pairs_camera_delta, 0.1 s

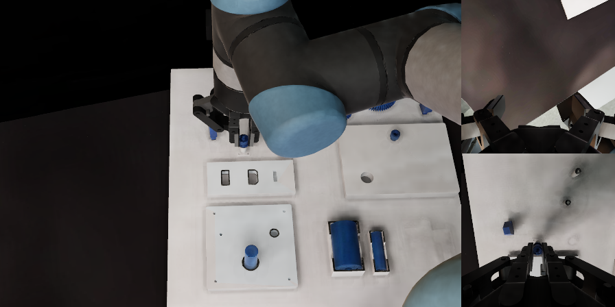R 17 -26 849, 0 47 88, 100 -2 2, 12. L -244 171 454, 2 47 88, 92 34 -20, 85. Camera 789, 0 -47 -88

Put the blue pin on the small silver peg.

R: position x=+1 y=+3 z=+2 rotation rx=-0.2 ry=+0.0 rz=-0.1 grip=-12 | L: position x=+0 y=+0 z=+0
